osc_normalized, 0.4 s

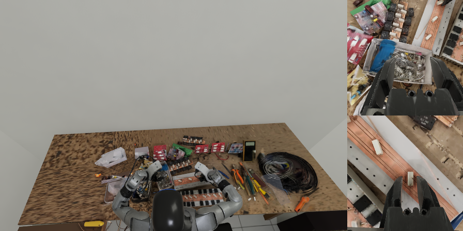R 295 -193 42, 31 39 -87, 78 -62 0, 22. L 286 65 155, 34 -65 -67, -88 -48 2, 54. Camera -129 -13 1134, 68 -2 -74, -5 -100 -2

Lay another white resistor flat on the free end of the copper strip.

[0.000, -0.028, 0.143, -0.009, 0.001, -0.015, 0.44, 0.000, 0.000, 0.000, 0.000, 0.000, 0.000, -0.31]
